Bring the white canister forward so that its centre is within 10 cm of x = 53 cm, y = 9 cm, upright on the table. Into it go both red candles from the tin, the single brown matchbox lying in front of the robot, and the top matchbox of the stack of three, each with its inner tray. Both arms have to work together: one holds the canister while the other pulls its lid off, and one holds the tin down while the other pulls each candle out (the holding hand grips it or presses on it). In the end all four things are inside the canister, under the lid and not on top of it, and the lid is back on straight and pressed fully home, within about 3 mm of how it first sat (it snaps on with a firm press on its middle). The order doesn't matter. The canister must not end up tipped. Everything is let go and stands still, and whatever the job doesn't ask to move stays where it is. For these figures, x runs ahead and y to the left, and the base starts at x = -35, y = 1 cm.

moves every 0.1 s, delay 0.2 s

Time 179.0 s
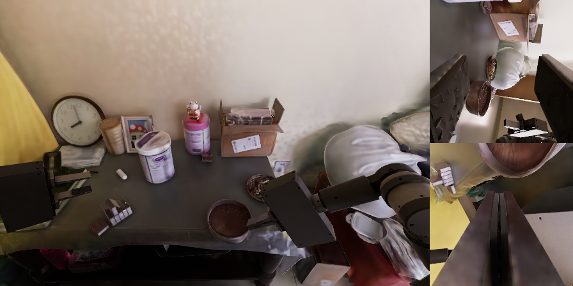C534 R523614317427567515557571460000e616613280 L414600342576526560520403516039e385631262 E500534

B486501500
B491501500
B495501500
hold
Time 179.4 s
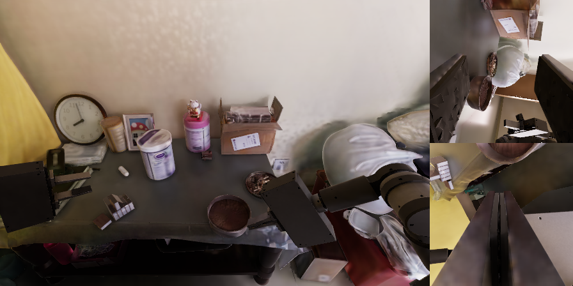C534 R522610321427567515558571460000e615609285 L413596345575526561520403516039e384626265 E500534

hold
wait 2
L501500500502501503500e497499501
L503501500506505513500e486493504
L504503500510509526500e473485507
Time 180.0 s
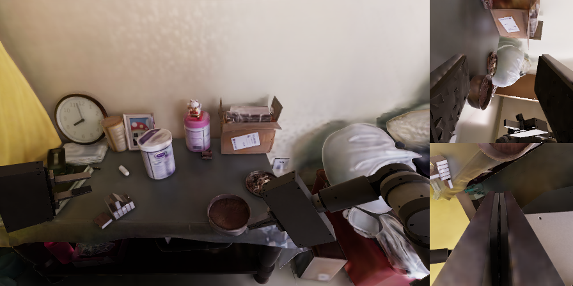C534 R525610320427567516557571459000e617609283 L416597346576526559521403515039e385626267 E500534

L502507500514513536500e463478509
L497515499514516541500e459472508
L490522498512517543500e459469506
L483526497509517541500e462468503
